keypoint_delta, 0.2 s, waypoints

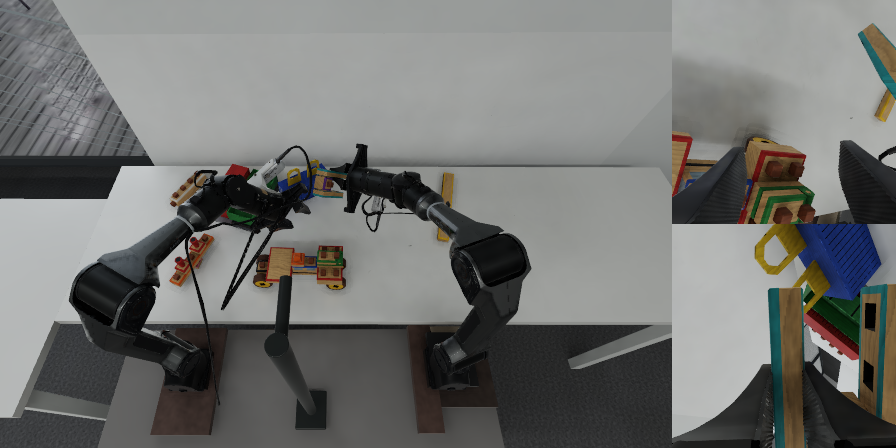R 2 680 588, -68 45 58, -18 66 -73, 15. L -92 704 475, 52 81 27, 74 -59 33, 51. Camera 889, 0 84 54, 100 0 0

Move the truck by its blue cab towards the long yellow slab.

R500500500497510489503490511 L490512493502503493509501459
